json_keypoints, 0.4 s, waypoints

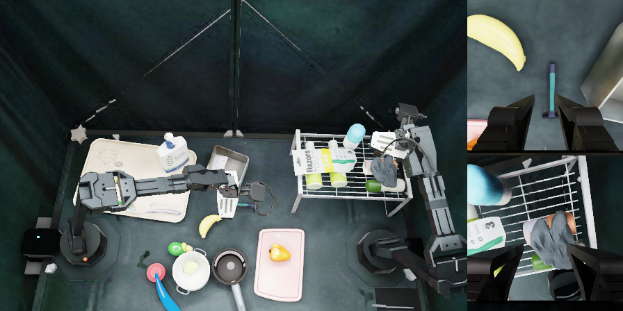R 223 -440 264, 21 -4 -98, -23 -97 -1, 54. L 137 3 53, 0 -17 -99, 100 -4 1, 29. Camera -297 3 1304, 44 0 -90, 3 -100 1
{"right": {"points": [197.9, -435.1, 381.2, 231.0, -404.1, 264.1, 214.2, -476.1, 263.6]}, "left": {"points": [136.9, 23.3, 171.3, 161.2, 2.1, 53.2, 112.4, 4.1, 52.9]}}

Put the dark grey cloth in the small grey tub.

{"right": {"points": [214.3, -452.8, 366.9, 245.9, -421.4, 249.3, 231.5, -495.2, 249.8]}, "left": {"points": [133.1, 20.8, 179.4, 159.3, -3.3, 62.1, 109.2, -1.0, 61.1]}}
